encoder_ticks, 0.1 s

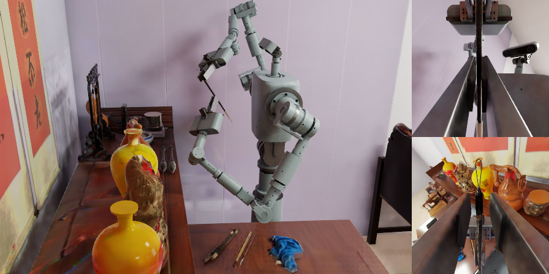R joints 71 79 -18 -118 -95 -24 -78, 346 74 697, 52 72 -46, 67 -68 -31, 23. L joints 58 76 109 100 26 70 37, 294 73 590, -36 -66 66, -67 68 30, 6. Camera 521 1836 1059, -10 -93 -34, -99 11 0
2852,2942,1846,705,972,1774,1162,23,2703,2912,3286,3181,2347,2847,2465,6

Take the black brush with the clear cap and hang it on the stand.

2844,2954,1841,711,947,1776,1181,23,2705,2913,3287,3181,2349,2849,2469,0
